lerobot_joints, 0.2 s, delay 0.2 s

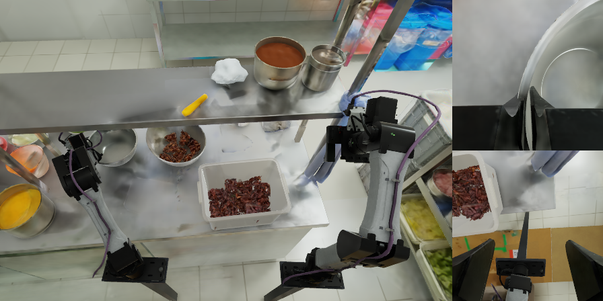R joints -10 85 111 -87 -6 -9, 277 -339 450, 51 1 -86, 0 -100 -2, 87. L joints 33 140 88 7 -4 -23, 476 611 63, 55 44 -71, 78 -58 24, 4. Camera -162 16 1117, 56 -1 -83, 2 -100 3
{"right_j1.pos": -10.2, "right_j2.pos": 84.7, "right_j3.pos": 111.5, "right_j4.pos": -86.6, "right_j5.pos": -6.0, "right_j6.pos": -8.8, "right_grip.pos": 100, "left_j1.pos": 33.5, "left_j2.pos": 140.4, "left_j3.pos": 87.7, "left_j4.pos": 7.4, "left_j5.pos": -3.9, "left_j6.pos": -23.4, "left_grip.pos": 5}

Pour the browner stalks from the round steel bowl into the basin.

{"right_j1.pos": -10.2, "right_j2.pos": 84.7, "right_j3.pos": 111.5, "right_j4.pos": -86.6, "right_j5.pos": -6.0, "right_j6.pos": -8.8, "right_grip.pos": 100, "left_j1.pos": 33.6, "left_j2.pos": 139.9, "left_j3.pos": 87.7, "left_j4.pos": 6.6, "left_j5.pos": -3.6, "left_j6.pos": -23.4, "left_grip.pos": 44}
